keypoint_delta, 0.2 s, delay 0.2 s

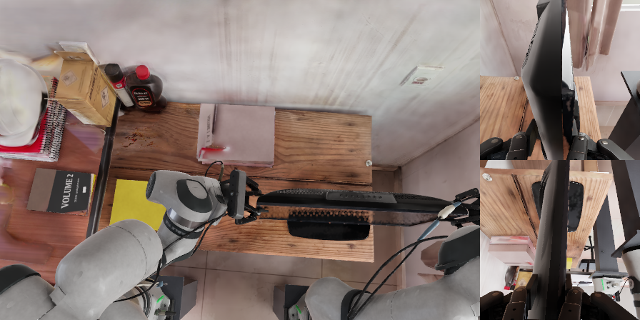R 586 1092 136, -81 58 7, -7 3 -100, 36. L 70 1096 164, 81 58 -4, -6 2 -100, 41. Camera 1401, 0 97 26, 100 0 0

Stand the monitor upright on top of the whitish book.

R499467499498501465503499537 L499467502504497541499498462
